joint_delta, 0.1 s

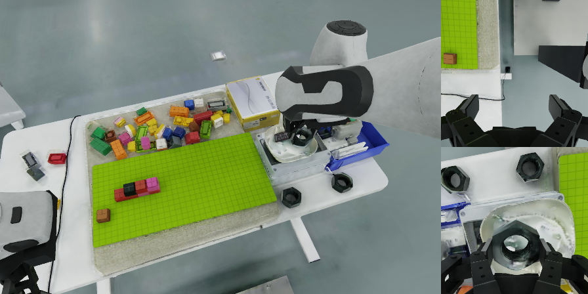R joints 2 10 -13 -126 3 137 130, 546 -350 183, 2 -1 -100, 13 99 0, 52. L joints 0 -40 1 -155 0 113 44, 325 254 303, -3 -1 -100, -100 -2 3, 85. Camera 150 0 809, 54 -15 -82, -27 -96 0

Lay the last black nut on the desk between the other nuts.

R489436483419488516434460
